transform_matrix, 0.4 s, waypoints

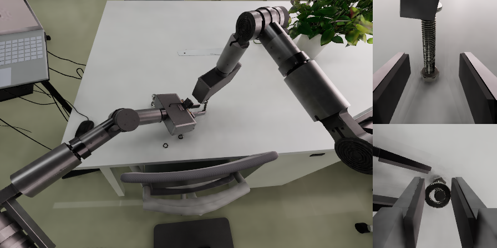R 606 -35 79, 17 14 -98, 62 -78 0, 18. L 588 -16 40, 35 -86 -37, -92 -39 3, 32. Camera 207 97 560, 52 -9 -85, -10 -99 5
right matrix: 0.762 0.625 0.169 0.606 0.609 -0.781 0.141 -0.035 0.220 -0.004 -0.976 0.079; gripper: 0.018
left matrix: 0.173 -0.921 0.348 0.588 -0.329 -0.387 -0.861 -0.016 0.928 0.034 -0.370 0.040; gripper: 0.032

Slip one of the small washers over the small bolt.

right matrix: 0.769 0.618 0.164 0.606 0.602 -0.786 0.139 -0.035 0.215 -0.008 -0.977 0.079; gripper: 0.015
left matrix: 0.139 -0.910 0.390 0.592 -0.307 -0.414 -0.857 -0.008 0.941 0.000 -0.337 0.034
